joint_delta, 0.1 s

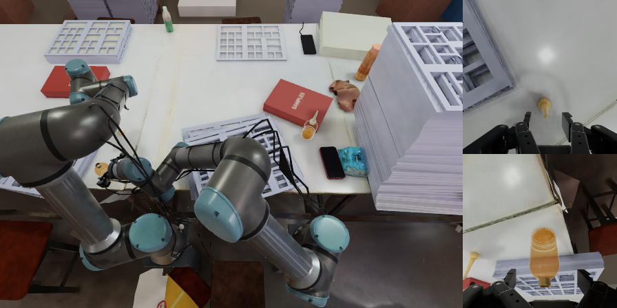R joints 152 -49 92 -182 -87 -2, 261 525 117, 31 69 -65, -91 41 0, 87. L joints 107 -69 100 -121 -90 145, 525 578 96, 1 0 -100, 78 -62 0, 48. Camera -171 19 984, 51 1 -86, 1 -100 -1

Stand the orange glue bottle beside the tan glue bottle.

R500500500500500500501 L506485504514500566501
